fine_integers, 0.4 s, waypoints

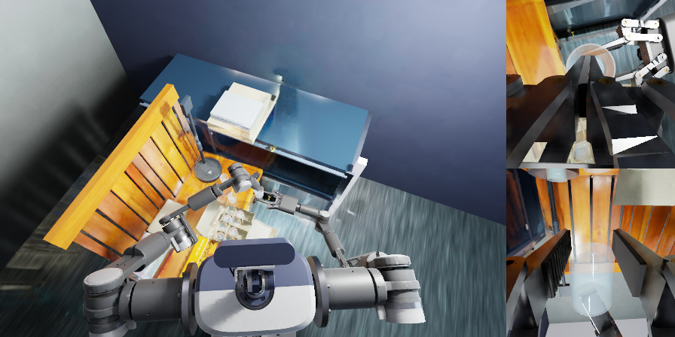R 516 -64 156, 38 92 -5, -92 38 0, 39. L 523 -48 237, 19 -29 -94, -66 -75 9, 0. Camera -85 8 1479, 50 -3 -86, -5 -100 0
51646,-6353,15603,-9414,14153,9014,3914,52251,-4819,23726,27264,-9987,4216,0

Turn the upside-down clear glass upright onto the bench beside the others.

51510,-6389,15317,-9398,14202,8996,3402,52166,-4861,22999,27313,-10035,4180,0
